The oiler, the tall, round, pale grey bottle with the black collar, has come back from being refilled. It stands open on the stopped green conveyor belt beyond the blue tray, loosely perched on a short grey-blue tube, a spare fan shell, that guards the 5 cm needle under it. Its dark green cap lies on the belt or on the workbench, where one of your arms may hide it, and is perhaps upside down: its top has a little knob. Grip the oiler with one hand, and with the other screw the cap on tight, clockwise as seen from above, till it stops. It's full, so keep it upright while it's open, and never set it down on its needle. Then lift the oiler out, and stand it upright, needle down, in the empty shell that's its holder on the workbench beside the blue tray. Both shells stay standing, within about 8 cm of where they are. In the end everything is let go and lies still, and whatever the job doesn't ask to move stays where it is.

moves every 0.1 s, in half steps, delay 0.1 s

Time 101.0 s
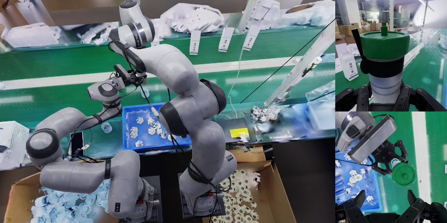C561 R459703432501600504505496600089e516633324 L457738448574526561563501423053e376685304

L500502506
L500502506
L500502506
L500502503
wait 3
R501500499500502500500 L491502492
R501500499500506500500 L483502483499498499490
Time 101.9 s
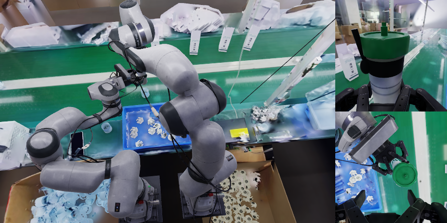C561 R459703432501600504505496600089e516633324 L457738448574526561563501423053e375685304

R501500499500514500500 L464500462499494499490
R501500499500522500500 L446498441500490500490
R501500499500520500500 L447496434500492500490
R501500499500522500500 L444494420500490500490
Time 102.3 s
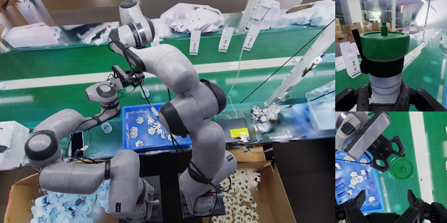C561 R459703432501600503512496599089e516633324 L452739446573526563566500424053e375685300

R500500500500524500500 L444490414500490500490
R500500500500528500500 L444486408500490500490
R500500500500522500500 L461486425501492501490
R500500500500520500500 L461486422501492501490
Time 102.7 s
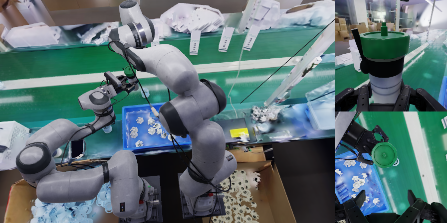C561 R459704431501600503524497597089e516633324 L442739437569526567570500428053e372685288

R500498500500520500500 L460488421499492501490
R499498501500520500500 L453488414499490501490
R499498501500516500500 L463490427499492501490
R499500501500512500500 L460492421499494501490
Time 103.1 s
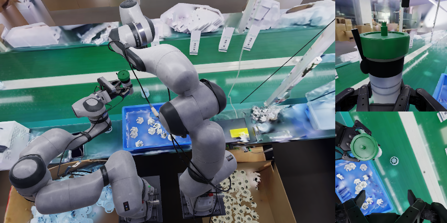C561 R459703431501600503533497594089e516633324 L434739429566525571573500432053e372684276

R499500501499510499500 L460492418499494501490
R497500500499508499500 L454492413497492503490
R496500501501506499500 L467492425499494504490
R497502503 L466492421497494503490e529480408
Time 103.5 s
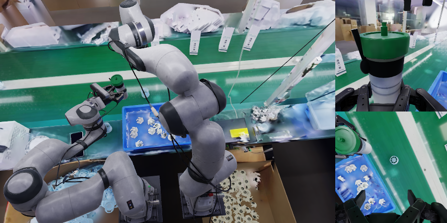C561 R460703431502600503538497593089e515633324 L424738419562525575577500436053e374683263

R497502503 L464494420497494503490
R499502504 L457496413497492503490
R499502504 L468494427497494503490
R497502503 L467494422497494503490
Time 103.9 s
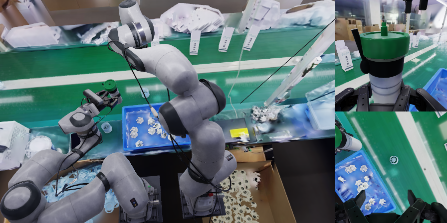C561 R459703431502600503539497592089e515633324 L416738410558524578580500440053e378682252

L466496421497494503490
L460496415496494504490
R499500504 L473498428496496504490
R499500504 L470498425496496504490
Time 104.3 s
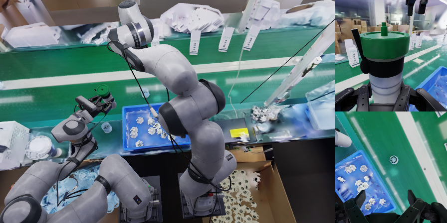C561 R459704431502600503539496592089e515633324 L407738401555524580583499444053e383681241

L468502424496494504490
L461504417496494504490
L461512417496494504490
L468520424496494504490
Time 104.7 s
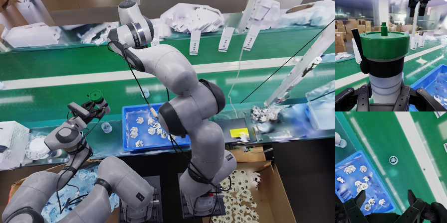C561 R459704432502600503539496592089e515633324 L399738393551524583585499448053e390679233

L480526435496496504490
L495528451
L505532463
L510534470
